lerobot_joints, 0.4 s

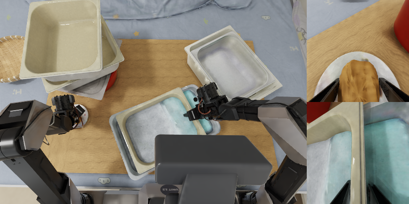R joints 29 110 -61 7 12 6, 322 -107 83, 7 44 -90, 39 -84 -38, 23. L joints 12 110 -35 -26 11 -32, 333 437 33, 33 32 -89, 71 -71 1, 59. Camera 178 52 763, 29 0 -96, -1 -100 0
{"right_j1.pos": 29.0, "right_j2.pos": 110.3, "right_j3.pos": -60.6, "right_j4.pos": 6.9, "right_j5.pos": 11.8, "right_j6.pos": 6.5, "right_grip.pos": 24, "left_j1.pos": 11.9, "left_j2.pos": 110.2, "left_j3.pos": -35.2, "left_j4.pos": -26.0, "left_j5.pos": 11.2, "left_j6.pos": -32.4, "left_grip.pos": 63}

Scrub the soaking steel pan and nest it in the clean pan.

{"right_j1.pos": 29.5, "right_j2.pos": 110.2, "right_j3.pos": -60.5, "right_j4.pos": 6.5, "right_j5.pos": 11.3, "right_j6.pos": 6.9, "right_grip.pos": 0, "left_j1.pos": 11.9, "left_j2.pos": 110.3, "left_j3.pos": -35.3, "left_j4.pos": -25.8, "left_j5.pos": 11.2, "left_j6.pos": -32.4, "left_grip.pos": 30}
